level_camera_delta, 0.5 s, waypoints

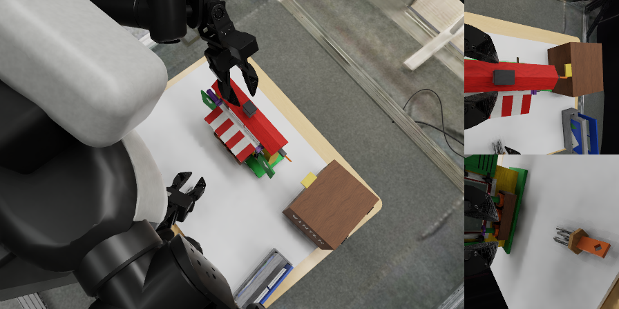R -107 1014 191, 30 70 65, -91 0 42, 29. L 33 851 369, 35 82 -46, -77 -3 -63, 41. Camera 1142, 0 97 25, 100 0 0

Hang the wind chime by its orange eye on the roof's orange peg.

R450562395505521567501 L500500500500500500501
